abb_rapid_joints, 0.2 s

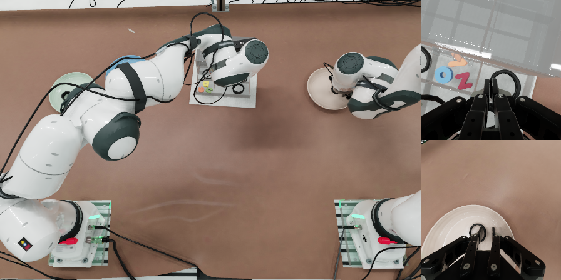R joints 17 20 -11 -137 -60 159 118, 510 -498 19, 24 -35 -90, -82 -57 1, 28. L joints -42 59 -13 -62 38 125 -80, 566 -66 72, 38 7 -92, 16 -99 -1, 6. Camera -44 20 1046, 32 3 -95, 0 -100 -3
T_ROB_R: MoveAbsJ [16.9,20.4,-10.7,-137.2,-59.5,159.0,118.2], vmax, fine, tool0;
T_ROB_R: g_MoveTo 28.3;
T_ROB_L: MoveAbsJ [-42.3,58.6,-13.2,-62.2,37.8,125.5,-80.3], vmax, fine, tool0;
T_ROB_L: g_MoveTo 6.3;

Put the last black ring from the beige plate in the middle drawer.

T_ROB_R: MoveAbsJ [17.3,21.2,-10.6,-136.3,-59.7,158.7,118.9], vmax, fine, tool0;
T_ROB_R: g_MoveTo 28.4;
T_ROB_L: MoveAbsJ [-42.3,58.6,-13.2,-62.2,37.8,125.6,-80.3], vmax, fine, tool0;
T_ROB_L: g_MoveTo 0.0;
